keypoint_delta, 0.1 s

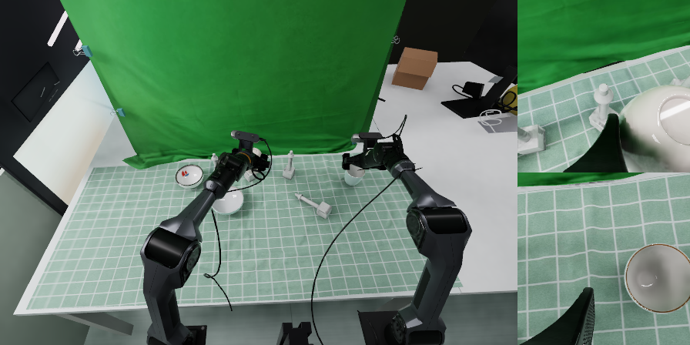R 354 716 621, -2 86 51, 100 3 -1, 99. L -33 642 595, 22 64 73, 96 0 -29, 67. Camera 855, -2 77 63, 100 2 0

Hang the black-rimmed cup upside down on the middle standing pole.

R511506505500509488509502489 L500500500495500502505500498
